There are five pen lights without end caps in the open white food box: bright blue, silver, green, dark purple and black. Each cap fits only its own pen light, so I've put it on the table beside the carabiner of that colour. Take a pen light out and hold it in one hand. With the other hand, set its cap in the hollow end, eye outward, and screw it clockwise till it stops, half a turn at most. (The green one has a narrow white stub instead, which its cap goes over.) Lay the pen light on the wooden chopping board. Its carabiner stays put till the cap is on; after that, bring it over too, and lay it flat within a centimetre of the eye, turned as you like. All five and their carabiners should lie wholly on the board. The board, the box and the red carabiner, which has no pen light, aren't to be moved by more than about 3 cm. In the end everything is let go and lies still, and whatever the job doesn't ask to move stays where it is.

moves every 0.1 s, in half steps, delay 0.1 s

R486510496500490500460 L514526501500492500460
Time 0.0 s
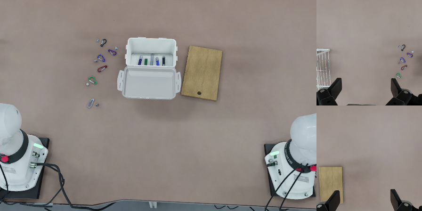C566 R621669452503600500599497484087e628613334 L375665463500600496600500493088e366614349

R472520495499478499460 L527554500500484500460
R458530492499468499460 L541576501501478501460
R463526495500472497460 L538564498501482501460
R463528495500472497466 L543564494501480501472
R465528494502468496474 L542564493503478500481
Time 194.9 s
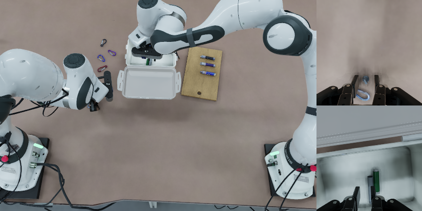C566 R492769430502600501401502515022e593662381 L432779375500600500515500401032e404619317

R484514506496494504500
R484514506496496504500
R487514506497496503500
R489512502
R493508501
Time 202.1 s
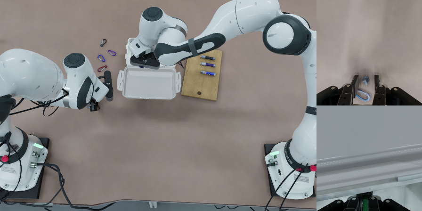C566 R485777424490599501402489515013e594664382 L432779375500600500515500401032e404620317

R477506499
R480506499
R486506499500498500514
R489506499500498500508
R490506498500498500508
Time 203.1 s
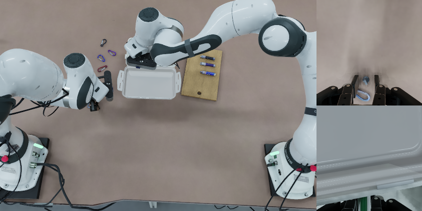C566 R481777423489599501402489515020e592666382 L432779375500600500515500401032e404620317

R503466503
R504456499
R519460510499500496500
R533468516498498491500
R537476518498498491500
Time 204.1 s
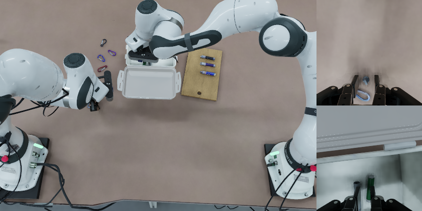C566 R486773430496600503401496513020e592666382 L432779375500600500515500401032e404620317

R524488506495500494500
R522490504495500494500
R521492506493500495500
R514492501495500497500
R509494498
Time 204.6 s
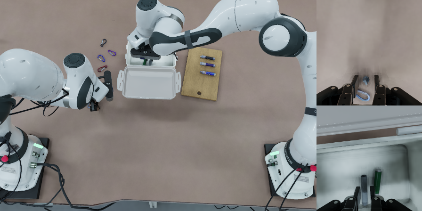C566 R490772433500600502401500512020e592666382 L432779375500600500515500401032e404620317

R505494493
R502496490
R502496490
R502496493
R503494497
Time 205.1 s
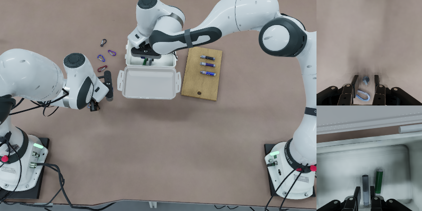C566 R490772432500600500401500512020e592666382 L432779375500600500515500401032e404620317

R503494500
R503494500
R504494502
R503494500
R503496500
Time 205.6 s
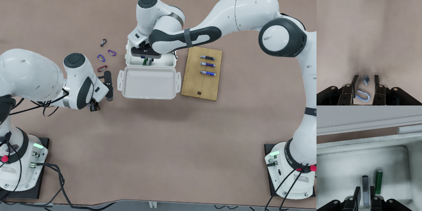C566 R490772432500600500401500513020e592665382 L432779375500600500515500401032e404620317

R504498499
R503500497
R504502496
R504502496
R503502497
R503502497
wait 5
R501508501
R500518503
R499524501
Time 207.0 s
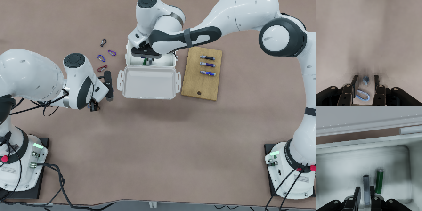C566 R491772432501600500401501512020e592665381 L432779375500600500515500401032e404620317

R496522501
R490522501
R486524502
R483526505
R483528502
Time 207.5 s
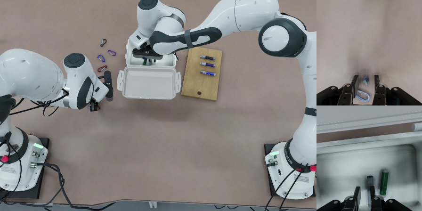C566 R493774432502600500401502512020e592665382 L432779375500600500515500401032e404620317

R483530499
R483528499
R482524500
R480520502
R480518502
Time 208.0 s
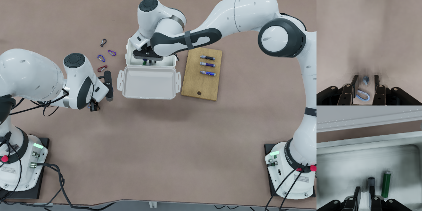C566 R493776431503600500401503512020e592665382 L432779375500600500515500401032e404620317

R480518502
R480518502
R483518502
R487518501
R490518501
R494516502
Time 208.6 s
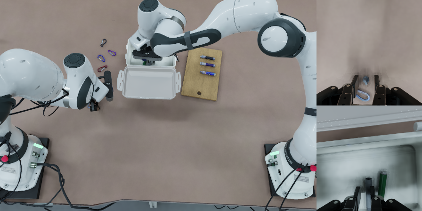C566 R491777431500600500401500512020e591666382 L432779375500600500515500401032e404620317

R498510504
R496496511
R498494510
R501494507
R501494507
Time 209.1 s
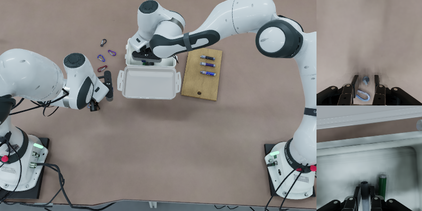C566 R490779431500600499401500513020e591668382 L432779375500600500515500401032e404620317

R501494504
R503494503
R503494503
R503494500
R503494500
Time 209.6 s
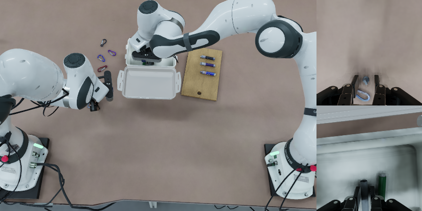C566 R490779432500600500401500512020e591668382 L432779375500600500515500401032e404620317

R501494499
R501494499
R501498499 L500500500499500501468
R501500499 L500500500499500501468
R501502499 L501500501499500501469
R501504499 L500500503500500500484
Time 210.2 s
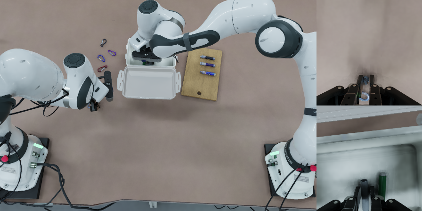C566 R490778432500600500401500512020e591668382 L432779375500600500515500401011e404619317

R501506499 L500500503500500500489
R501506499 L500500503500500500489
R501506499 L501500501500500500489
R501508499
R501510499 L501484501
R501510499 L501470501
R501510499500498500479 L500454500e443472489
R501512499500498500479 L505446488e427468484
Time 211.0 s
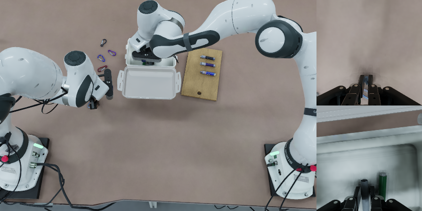C566 R491779432500600500401500513020e591668382 L432776379499600501514501401011e402618316

R501512499500498500480 L505446472
R500512497500498500488 L499452463496496498490
R500510497500498500488 L498446470495494497490
R500508497499500501488 L499436487496490498490
R500506497 L498432504499488499490
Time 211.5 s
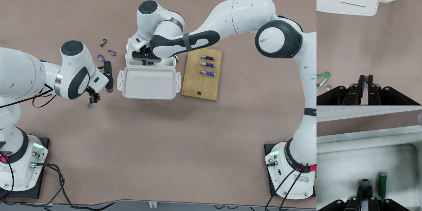C566 R490779432500600500401500512012e591668382 L435765378503600498516498401011e393615309

R500504497 L507432529502476496490
R500500497 L520434547503466492490
L519454537502470493490
R500470497 L523462535498468489490
R500440497500504503490 L526470538495464486490
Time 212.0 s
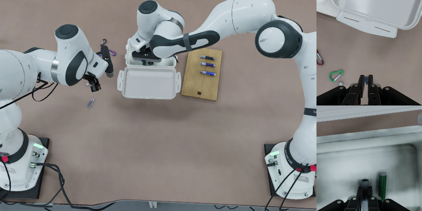C566 R490779432500600500401500512012e591668382 L438754386507600501529498404011e391616303

R500426497498506504490 L525474537494464487490
R506408498499516508490 L533470546490458482490
R510402496498526513490 L541466552489454478490
R516420491496524511490 L537476539488464481490
R519424483493526514490 L544476541486462478490
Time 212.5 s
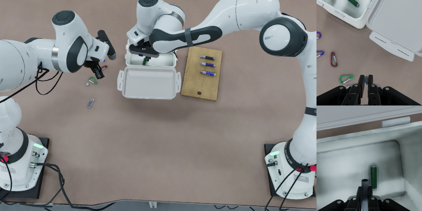C566 R488768434495600502403495522012e593664382 L442747397514599503548496413011e392616306

R518426478492532518490 L550474544483458475490
R515440478493526517490 L546482531483464478490
R518434478492528518490 L552480537482464476490
R518428478492532521490 L556478542480460475490
R518438478492526518490 L549484531481466479490
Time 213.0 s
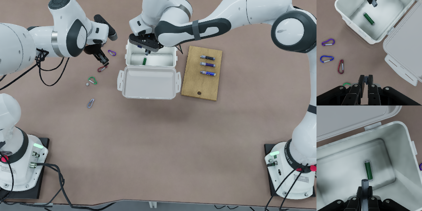C566 R487758434486599501409486538012e599657382 L447741407523597503564487424011e392614313

R522434483492530518490 L553478539480464478490
R522430486490532519490 L555474544477462475490
R521442484492528515490 L548480533481468479490e453486582
R524442497491530516490 L550474541479466476490
R527444506489532518490 L552472547479464476490
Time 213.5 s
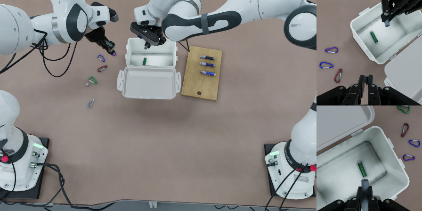C566 R488749435476597501418479554012e605652381 L453735417532595502576475440011e388613323

R524454506491528516490 L546480540481470479490
R529460517489530518490 L552474547479468476490
R530466527486532520490 L558470553476464473490
R526472520488526516490 L554474540480470475490
R527472527486528518490 L563470543478470472490
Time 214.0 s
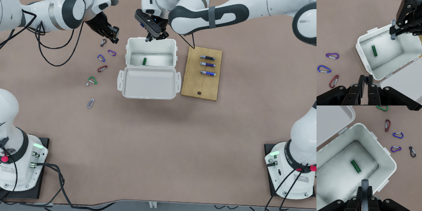C566 R490745442467594501432475569012e610650381 L458729427539592502584465459011e378612337

R524472530485532522490 L561472548475468472490
R516474521488528519490 L553482536479472479490
R517470525486530520490 L560480540477470477490
R515466526482532522490 L563480543474468477490
R510470518483526520490 L556486533478474482490
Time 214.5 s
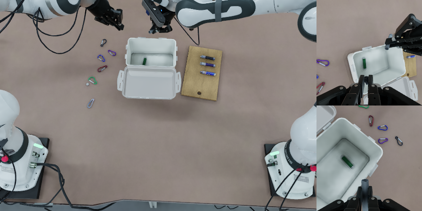C566 R494742450459591502447474581012e614650383 L464722438550586501585451479011e368615350

R510464518483528523490 L560484540476472479490
R507462520480530526490 L562482546472470477490
R505466512483524523490 L556490536476474482490
R506466510480526523490 L558488542471474480490
R505466509479530524490 L562488546469472480490
